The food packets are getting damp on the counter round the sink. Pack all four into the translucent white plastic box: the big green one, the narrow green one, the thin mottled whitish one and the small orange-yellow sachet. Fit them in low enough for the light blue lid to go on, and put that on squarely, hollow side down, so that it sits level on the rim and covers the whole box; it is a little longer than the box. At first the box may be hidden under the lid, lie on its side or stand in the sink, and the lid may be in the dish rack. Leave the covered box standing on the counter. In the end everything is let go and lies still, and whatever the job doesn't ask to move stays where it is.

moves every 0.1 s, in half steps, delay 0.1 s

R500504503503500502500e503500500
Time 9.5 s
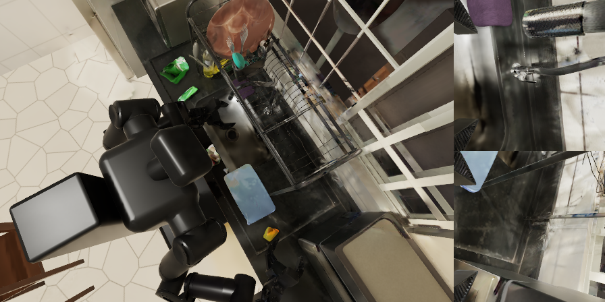C576 R571755216550559564580498440103e458735189 L515787371578557527534499406104e390740316

R497518513509498507500e508502496
R494538526519494518500e519502492
R490556538527492527500e530504488
R485568547534490535500e537506486
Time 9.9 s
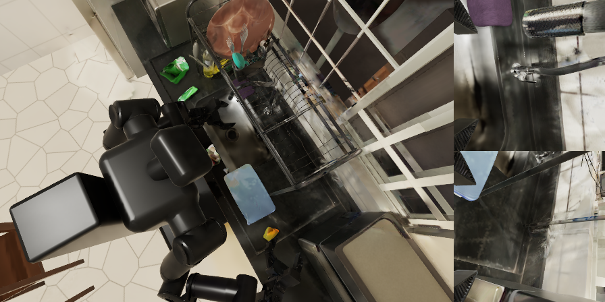C576 R570761221541556572581514443103e461735188 L515787371578557527534499406104e390740316

R478574554540490542500e544504484
R471578556543490549500e549504483
R463578555542490554500e553502481
R458574549542492557500e555500482
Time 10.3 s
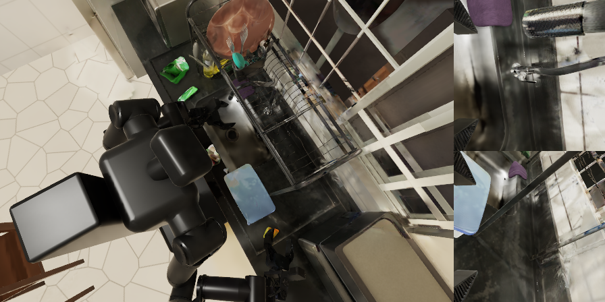C576 R563776232519541589573555459103e469735185 L515787371578557527534499406104e390740316

R456568539539494560500e556498481
R456562526534496560500e557496484
R460554514529500559500e555494485
R466548501526504557500e552492486
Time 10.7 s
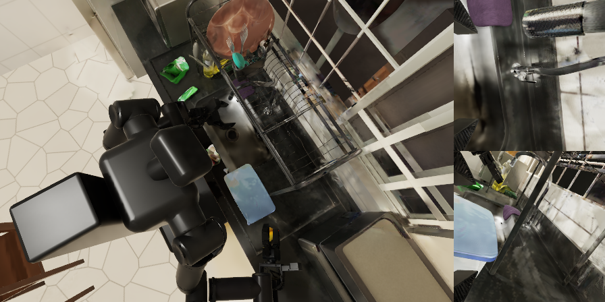C576 R555787238504521598543588480103e480735181 L515787371578557527534499406104e390740316

R470542489521506550500e547490486
R478536480515508545500e543490488
R484530475512510540500e537490492
R492522475508508532500e532492492
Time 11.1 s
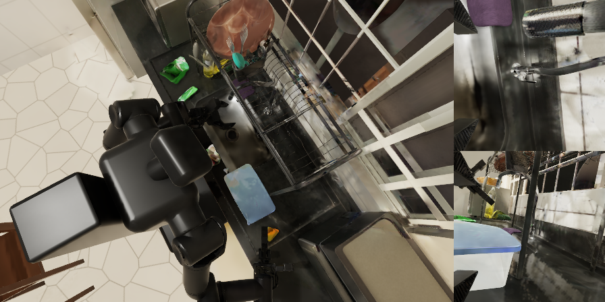C576 R550794235505509599511599491103e488733179 L515787371578557527534499406104e390740316

R493516479505506522500e524494496
R497508488503504512500e515496497
R499504494502502507500e507498498
hold
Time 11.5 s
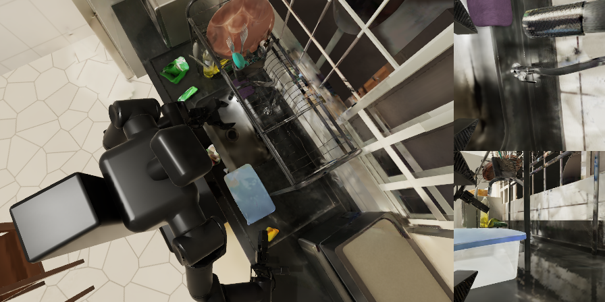C576 R549796232508507599500600493103e491732178 L515787371578557527534499406104e390740316

hold
hold
hold
R499502504501500498490
R501506508502500497490
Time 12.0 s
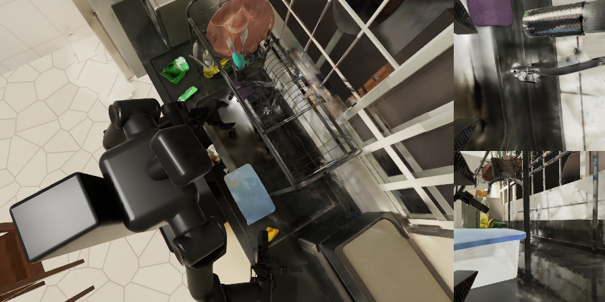C576 R549796232508507599500600493102e492732179 L515787371578557527534499406104e390740316

R500512516504500495473
R499518520505500494477
R498518522508500493464
R500518523508500493475
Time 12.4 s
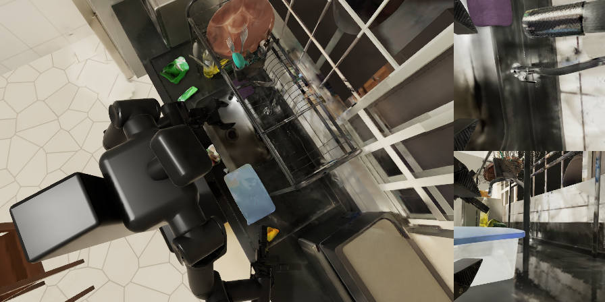C576 R549799235508503600504600497072e493734181 L515787371578557527534499406104e390740316

R500514526505500494470
R500510528502500497481
R501508531501500498476e505502504
R502508532500500500484e503502502
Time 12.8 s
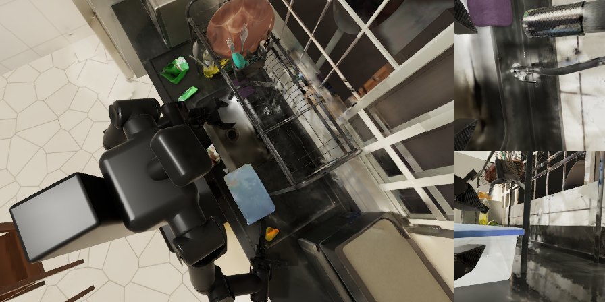C576 R550801240509499600507600500041e494736184 L515787371578557527534499406104e390740316

R496506517499498502460
R499500507500500500466
R499502504500500500477
R499504502500500500489
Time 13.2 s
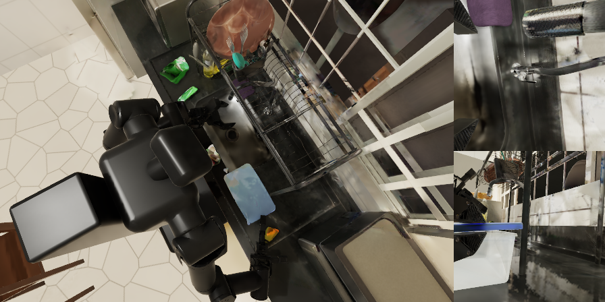C576 R550801242508500600507600500012e495736184 L515787371578557527534499406104e390740316

R497504500500500500489
R497504500498500499489
R497496500
R498488499
